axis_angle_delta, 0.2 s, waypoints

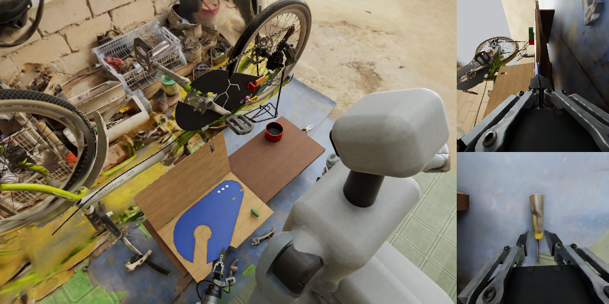R 157 -383 19, 0 1 -100, -93 -37 0, 33. L 248 214 150, 57 -82 0, -1 0 -100, 3. Camera -18 423 1436, 41 -36 -84, -67 -74 0

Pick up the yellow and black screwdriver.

right position: 0.4 -0.9 0.0; rotation: 0.93 0.38 -0.01 16.1; gripper: 3.5
left position: 0.0 0.0 0.0; rotation: 0.99 -0.08 0.09 0.5; gripper: 0.0
